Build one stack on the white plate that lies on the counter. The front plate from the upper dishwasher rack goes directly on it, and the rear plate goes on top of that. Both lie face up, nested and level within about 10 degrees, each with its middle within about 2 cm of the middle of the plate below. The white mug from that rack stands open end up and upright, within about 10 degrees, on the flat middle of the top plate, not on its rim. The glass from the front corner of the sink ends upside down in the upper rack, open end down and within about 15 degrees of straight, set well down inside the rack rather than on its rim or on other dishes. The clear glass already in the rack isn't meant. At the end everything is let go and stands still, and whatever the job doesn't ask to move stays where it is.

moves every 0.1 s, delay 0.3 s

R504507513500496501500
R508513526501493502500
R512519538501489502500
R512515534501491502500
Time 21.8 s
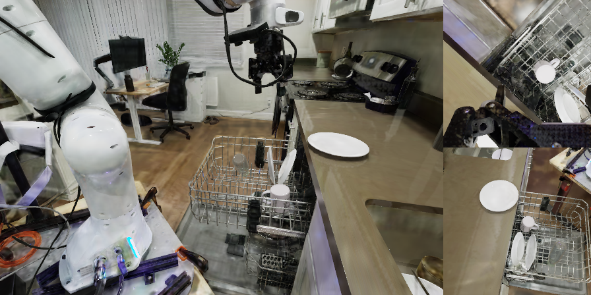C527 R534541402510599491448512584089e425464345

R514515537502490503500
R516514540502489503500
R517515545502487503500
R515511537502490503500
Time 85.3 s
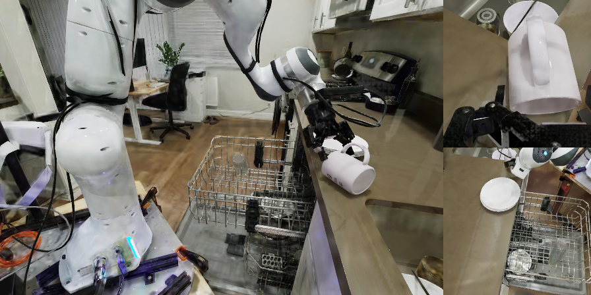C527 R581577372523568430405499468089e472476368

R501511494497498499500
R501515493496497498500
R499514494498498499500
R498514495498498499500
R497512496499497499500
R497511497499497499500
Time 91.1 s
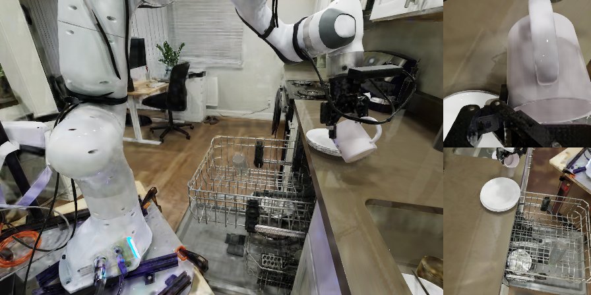C527 R588564388510597478405503469082e471474362

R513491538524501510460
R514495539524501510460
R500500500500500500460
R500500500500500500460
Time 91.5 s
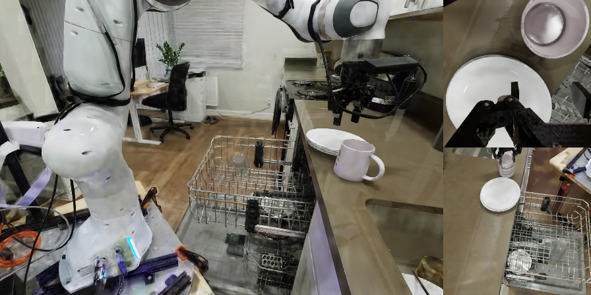C527 R592558398504600503404504472053e476477361

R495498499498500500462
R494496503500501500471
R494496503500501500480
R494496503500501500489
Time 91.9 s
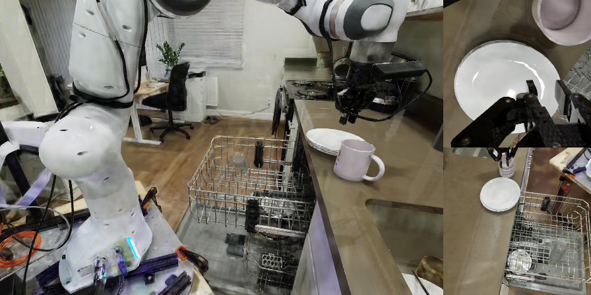C527 R595559400501600509404504472020e479479360

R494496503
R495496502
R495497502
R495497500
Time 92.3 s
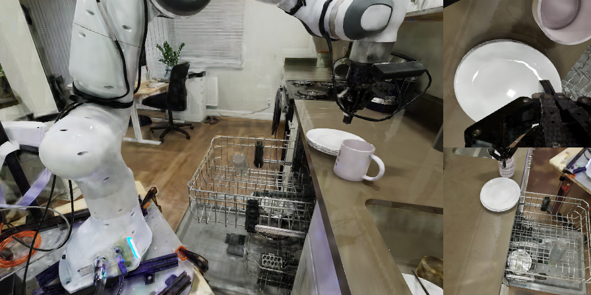C527 R595559401501600509404504471000e479479360

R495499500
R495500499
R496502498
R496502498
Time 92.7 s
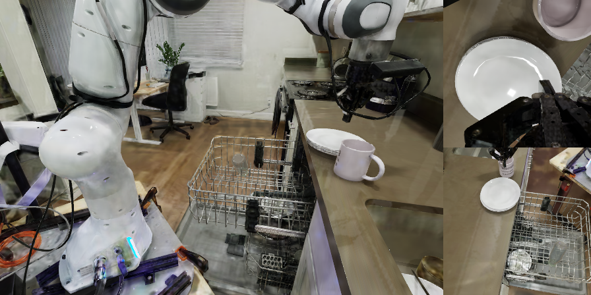C527 R595557401502600509404504472000e479479360

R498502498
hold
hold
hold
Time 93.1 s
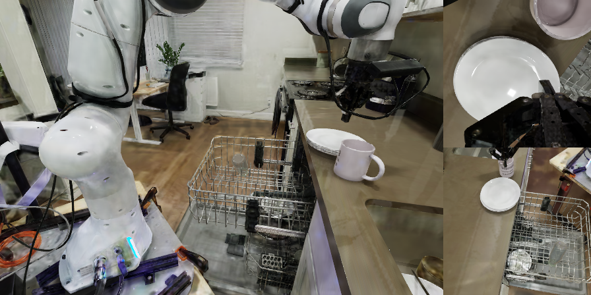C527 R594558401501600509404504472000e478478360

hold
R500502487503499501540
R498504475506498503540
R497506465508496504540
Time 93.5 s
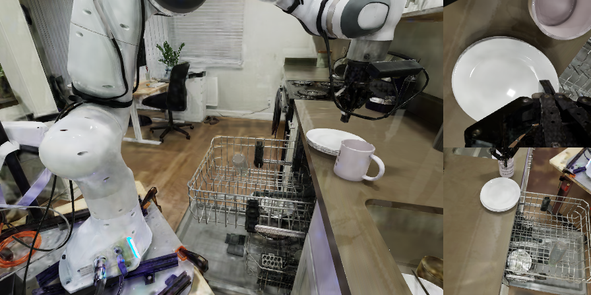C527 R593558401501600509404504472000e478478359

R496507460510495505540
R494507462510494505540
R493506468509494505540
R493505478507494504540
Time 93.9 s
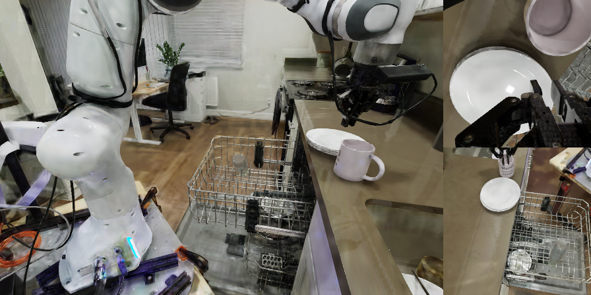C527 R593560392498599514404502472029e478478357

R494506485506495503540
R495507491505495503534
R496508493505495503526
R497507495504496502517
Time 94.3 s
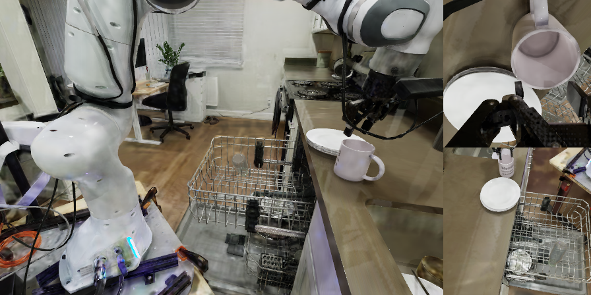C527 R592562382494598521405501470063e478478353

R499508498503496501508
R500509500503497501500
R501510502503497501500
R503511502503497500500
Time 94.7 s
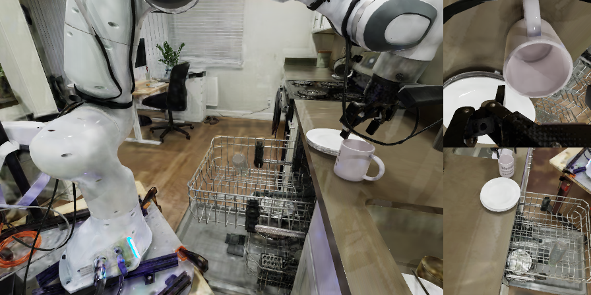C527 R591564380492597523405499469089e478478352

R504512501502497500500
R506511501502498499500
R507508501502498499500
R508506501502498498500
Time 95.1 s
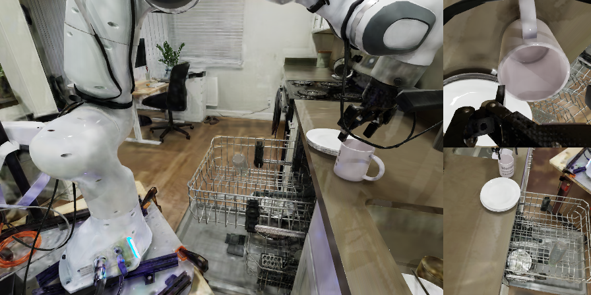C527 R589566380490597523405498468088e478478351

R508504502502498498500
R508504502502498498500
R507504502502498499500
R506504501502498499500
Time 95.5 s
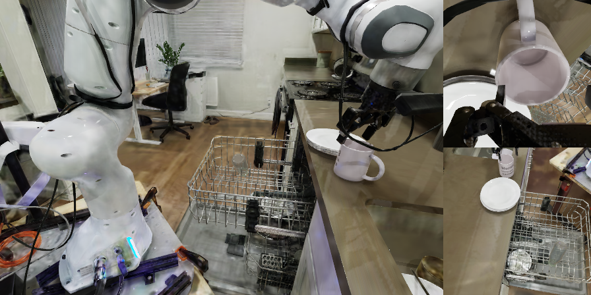C527 R589567380490597523405498468088e479478351

R505503501
R504501501
R503499501
R503498501
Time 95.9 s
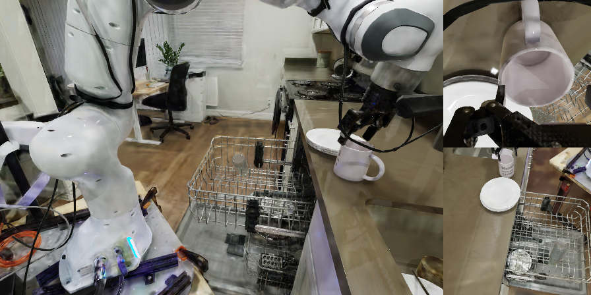C527 R590568380491597524406500467088e479478351

R502498501
R502498501
hold
hold
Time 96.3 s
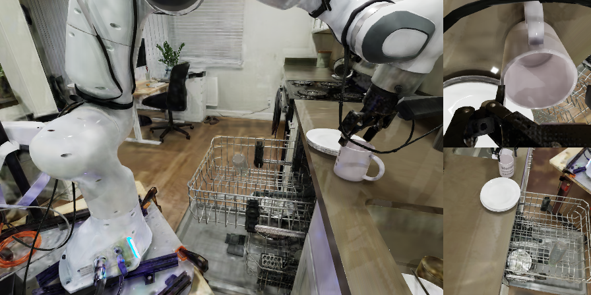C527 R591568380491597525406500466088e480478351

hold
hold
hold
R498500500
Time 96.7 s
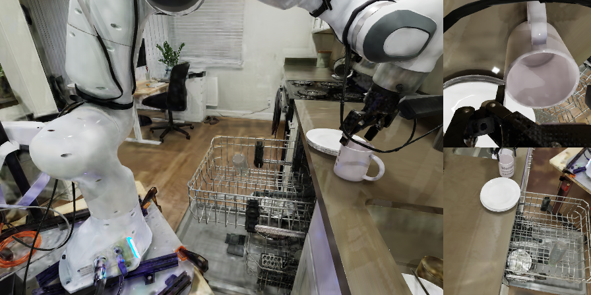C527 R591568380492597525406501466088e480479351

R498499500
R498499500
hold
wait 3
R502502499
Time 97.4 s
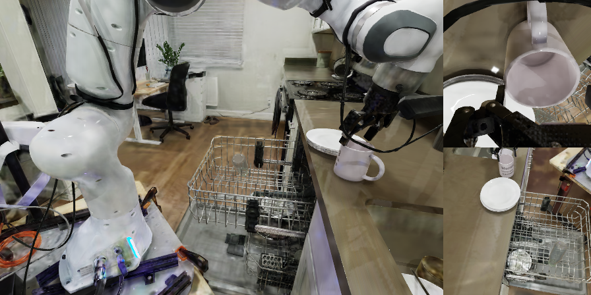C527 R591568381491596525406500466088e480479351

R504504499499499501500
R504505499
R504507499
R503509498
R503509497
R503509497
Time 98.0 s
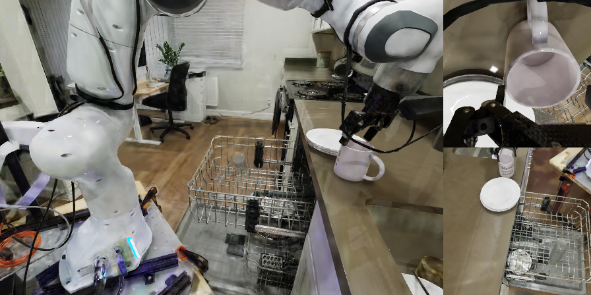C527 R592569381490596525406499466088e481479351

R503510496
R503509497
R503510496
R504511496
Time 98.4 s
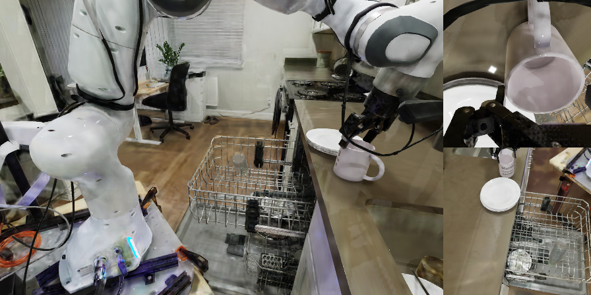C527 R591571381489596525406498466088e482480351

R504511496
R504512496
R504513497
R504511497
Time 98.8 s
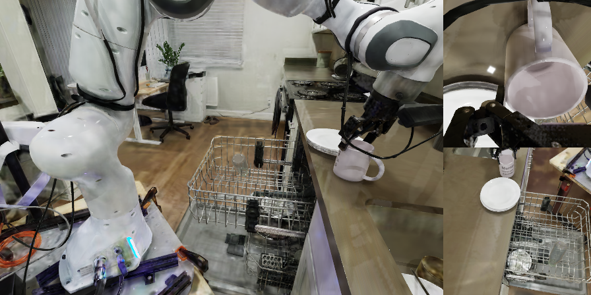C527 R591573380488596525406497466088e483481351

R503512497
R503512496499499497500
R502511496499499497500
R502510496
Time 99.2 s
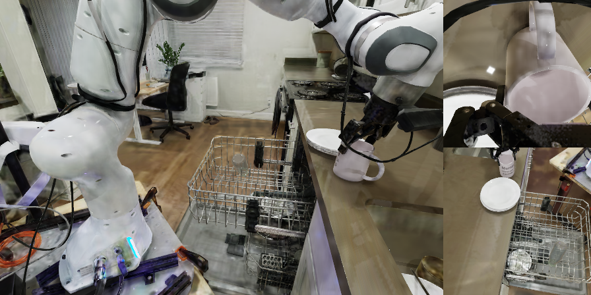C527 R592575380488596525406497466088e484482351

R501508497
R501506497
R500505497
R500505497
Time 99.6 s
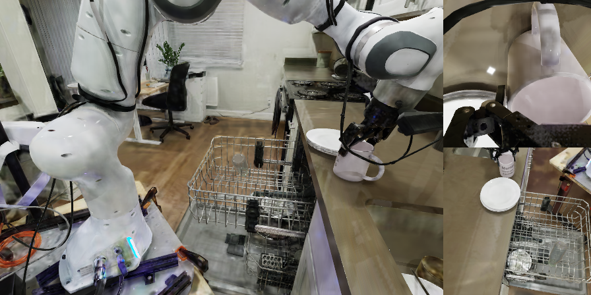C527 R592576380488596525406497466088e484482351

R499504497
R498502498
R498499498
R497497498
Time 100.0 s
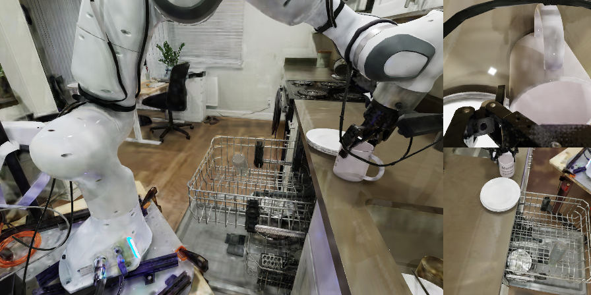C527 R593578380489596525406499465088e484482351

R497497498
R498497499
R499499499
R499500500
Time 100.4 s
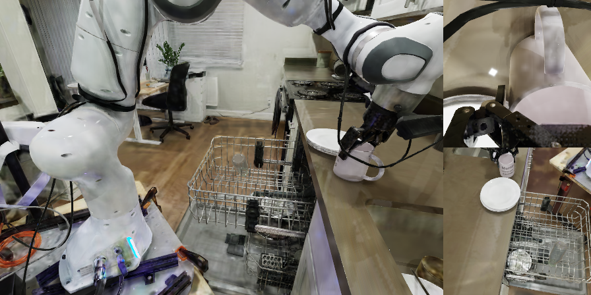C527 R593578379490596524406499465088e484482351

hold
hold
hold
hold
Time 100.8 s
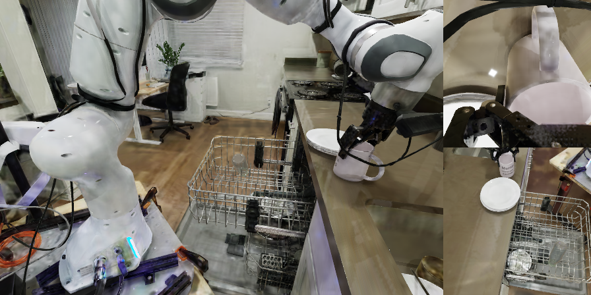C527 R592578379490597524406499465088e483481351

hold
R501500500500501500460
R501500500500501500460
R501500500500501500460
R500500500500500501460
R500500500500500501460
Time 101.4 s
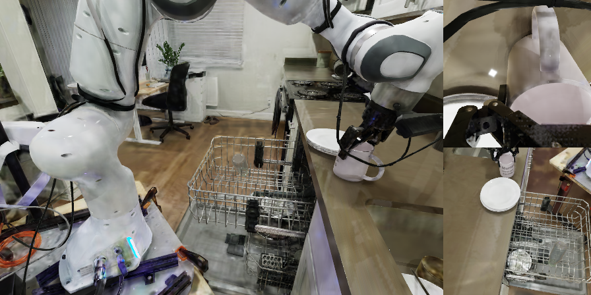C527 R592578379490597524406499465083e483481351

R500500500500500501460
hold
hold
hold
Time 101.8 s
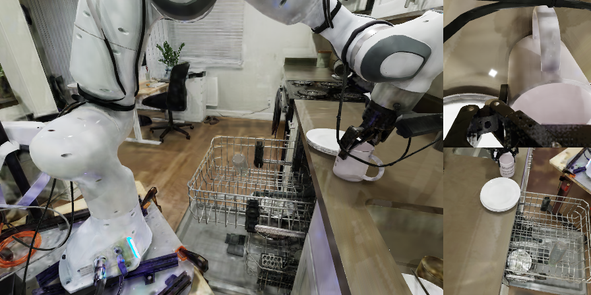C527 R592578379490597524406499465083e483481351

hold
R501481502500501500490
R501461503
R504449513500503500490
R506442523500504500490
R508455536500504499490
R510471545500503499490
R512485549500503499490
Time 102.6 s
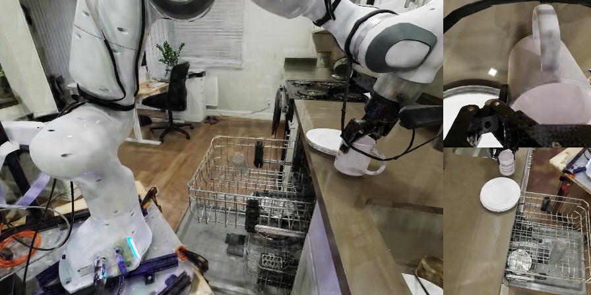C527 R593569381490597524406498467083e483481352

R511493538
R514496538500503500490
R516496539500504500490
R518494544500504500490
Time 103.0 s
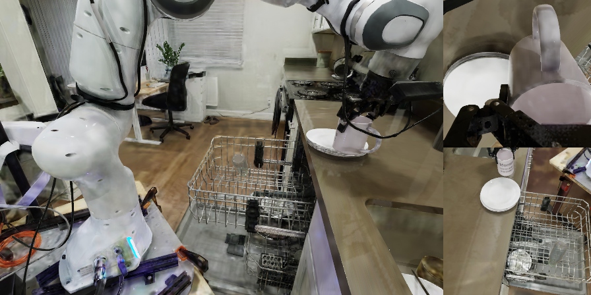C527 R594562394491597524405499470083e483481355

R516493538501503499490
R516494538501503499490
R516494536
R516494534500503499490
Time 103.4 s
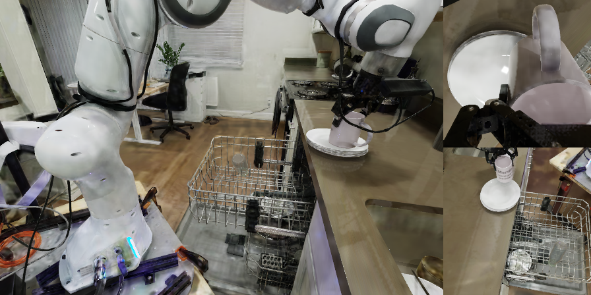C527 R596563405492597524404498473083e486484359

R515495532
R513495527
R511498520
R509501514
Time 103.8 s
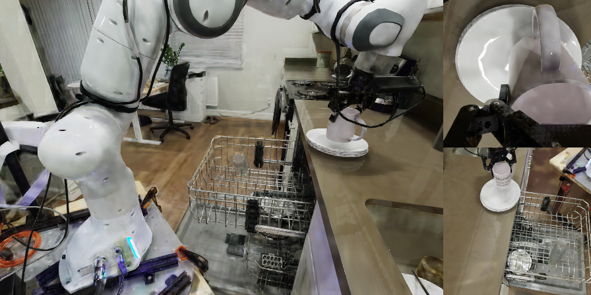C527 R598563414493597524403499475083e489488362

R508502510
R508503508501501500490
R508502509
R508502510
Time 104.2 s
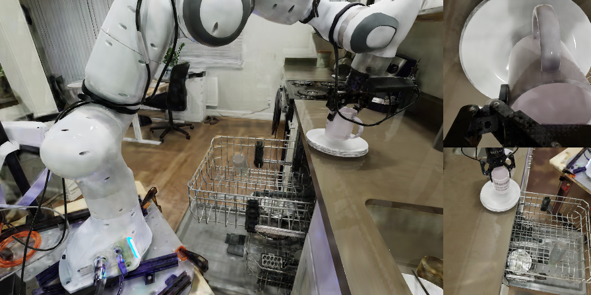C527 R600565418492597524403498476083e491490364

R507502510
R507499509
R508496508
R508494508501501497490
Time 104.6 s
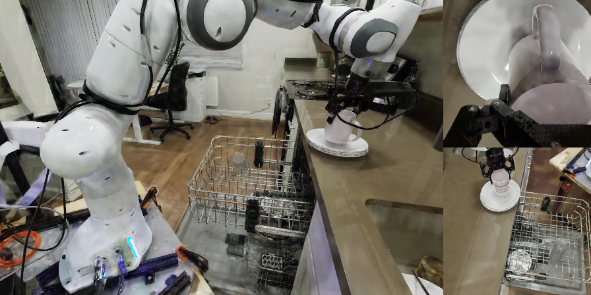C527 R600568419491597524403497476083e492492364

R508493507501501497490
R508493507501501497490
R508494507501501497490
R507495506
R505497504
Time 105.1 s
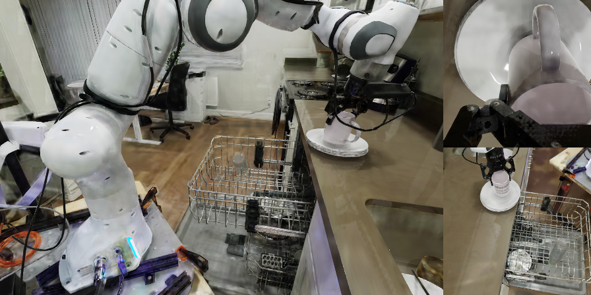C527 R600568420491597524403497476083e492492365

R503499502
R502501501
hold
hold
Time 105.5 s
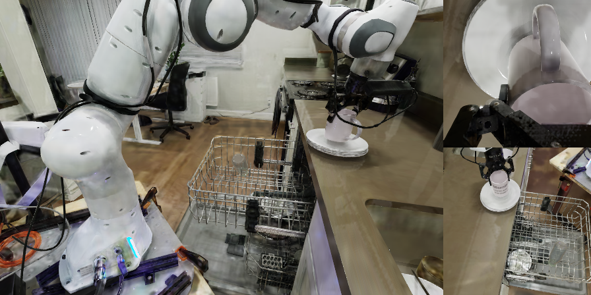C527 R601567421493597524403499477083e492492365

hold
hold
R500502500
R500505500
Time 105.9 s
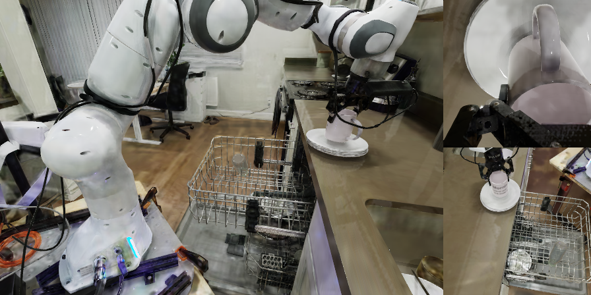C527 R602567421493597524403499477083e493493365

R500506500
R500508499
R499510499
R499509499
R498509499
R497510499
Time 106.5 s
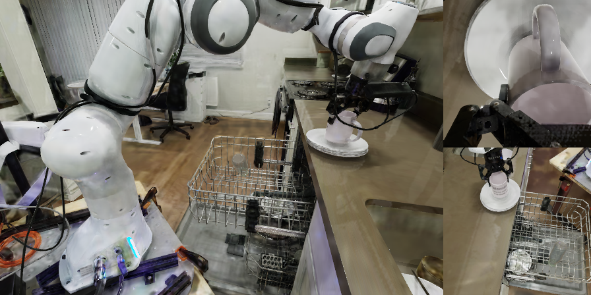C527 R602569421493597524403499477083e493493365

R496509499
R496510499
R495511498
R495512498
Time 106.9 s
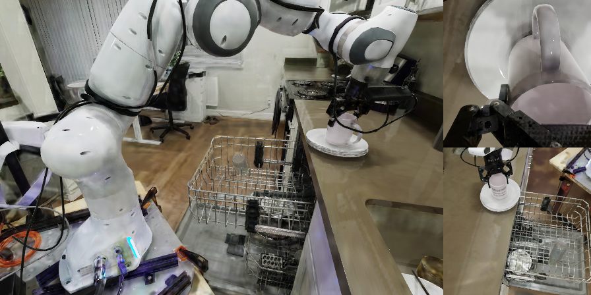C527 R603571421494597525403499478083e494494365

R494512498
R494512498
R494512498
R494512497
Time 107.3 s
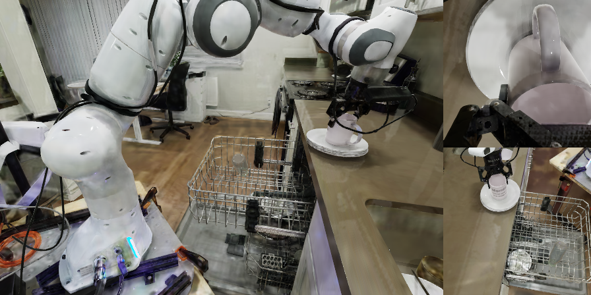C527 R603571422494597525403500478083e494494365

R494512497
R500500500500500500490
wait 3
R500500500500500500514
R500500500500500500506
R500500500500500500506
hold
hold
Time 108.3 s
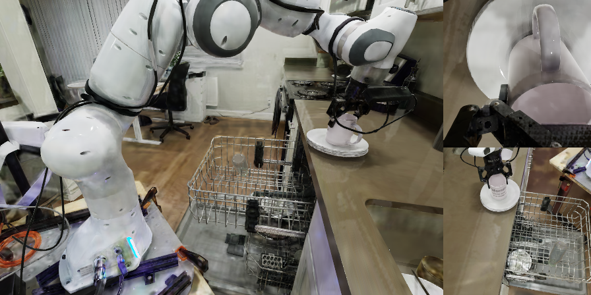C527 R604571422495597525402500478087e494494365

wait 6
R500489497
R501478494
R501459487
R500445479
R499453466501500502500
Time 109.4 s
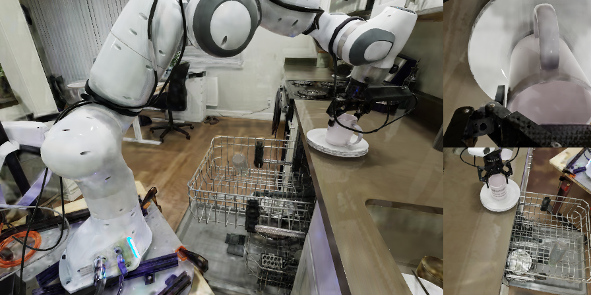C527 R604570422495597525403501478089e494494365

R499468455
R497485455
R496499453503498502500
R493506454504496502500
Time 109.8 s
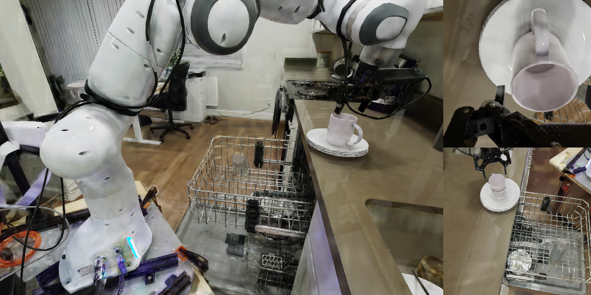C527 R605556415496597525402501479089e494493363

R490509453505496503500
R488506464504497503500
R487505464504497502500
R486504463504497502500
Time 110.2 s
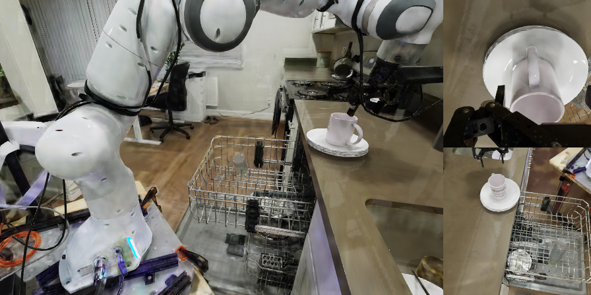C527 R608557401495596526402501479089e493491358

R486505458505496502500
R487503466505497502500
R487504464505497502500
R486505463505497502500
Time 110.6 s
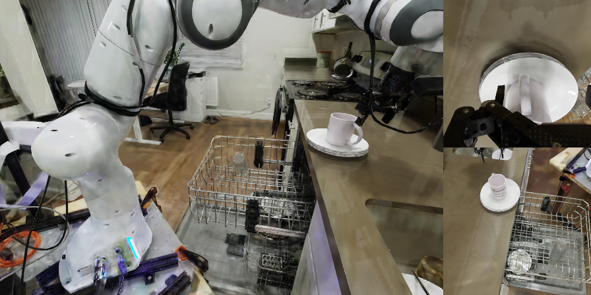C527 R608559389494596528402500478089e493491353

R486506459505497502500
R486504467505497502500
R487507466505497501500
R487509466505497501500
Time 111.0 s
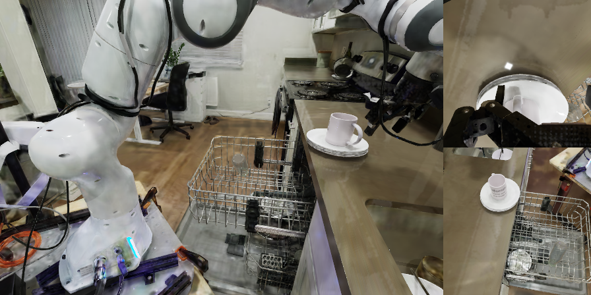C527 R608562378493595530403500477089e493490349

R487513462505497502500
R488509471505497501500
R490513470505497501500
R491517470505497501500
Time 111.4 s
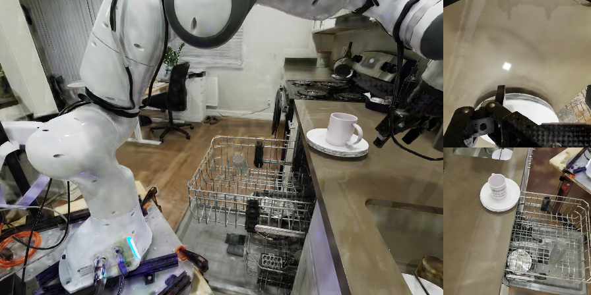C527 R607565366492595532403500476089e493490345

R492522466505497501500
R493518474505497501500
R494520473506498501500
R495522471506498501500
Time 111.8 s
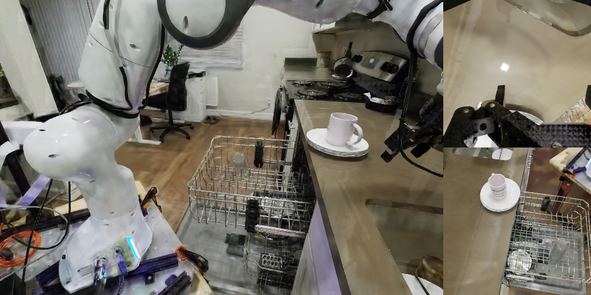C527 R605569356491594533403499475089e493491342

R496524467506498501500
R497519474505498500500
R498520473505498500500
R500520471505497499500
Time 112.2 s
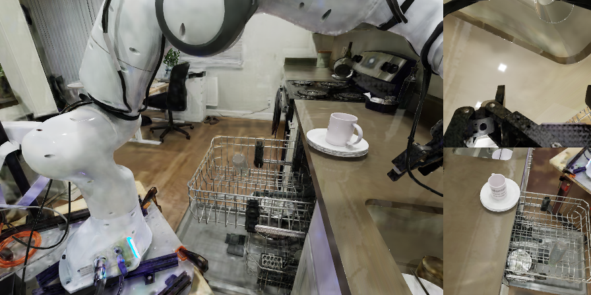C527 R604576346489593534403498475089e494493338

R501521469505497499500
R502518473505498499500
R503517476505498499500
R504514480505498499500
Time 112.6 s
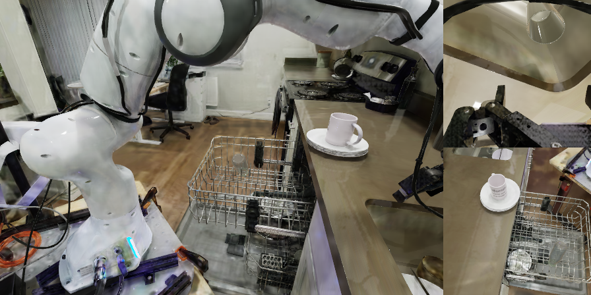C527 R603583336488593536403498474089e496496334

R504511483505498499500
R503509485505498499500
R502507488505498499500
R501505490505498500500
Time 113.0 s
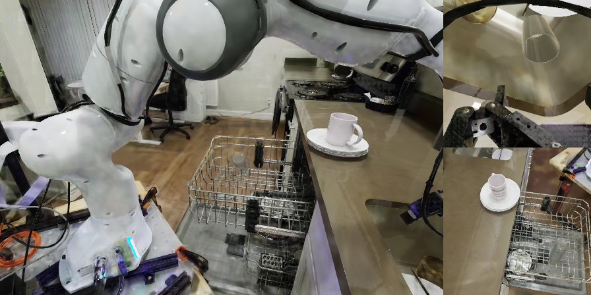C527 R603588329488592537403498474089e497499331

R500504492505498500500
R500503493505498500500
R500503493504498499500
R500503493504498499500
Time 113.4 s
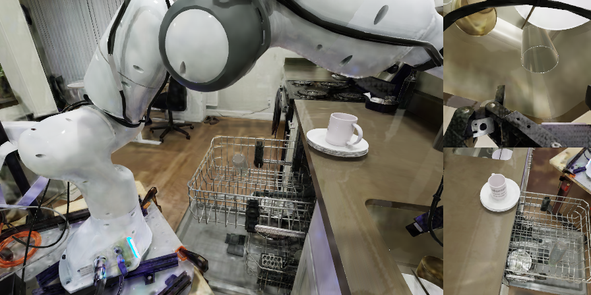C527 R604591325488592537404498474089e499502329

R500502495504498499500
R500500497504498499500
R500499499504498499500
R500498500504498500500
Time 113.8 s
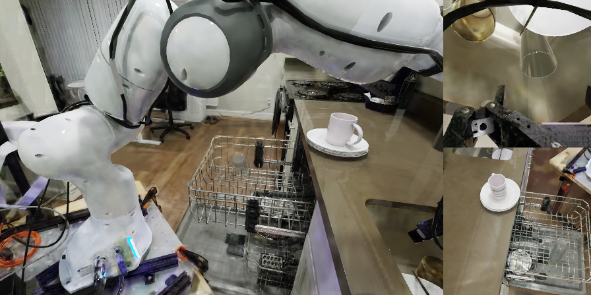C527 R604592323488592538404498473089e499503328

R500498500504498500500
R500498500504498500500
R500499500503499499500
hold
